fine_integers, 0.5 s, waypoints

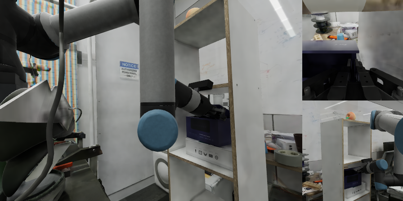R 654 -213 -117, 90 -15 -41, -17 -99 0, 6. Camera 146 -461 -56, 58 81 3, 81 -58 -4
65379,-21289,-11716,25543,-2244,16550,627

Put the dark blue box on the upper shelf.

64641,-21230,-9871,25494,-2223,16590,8
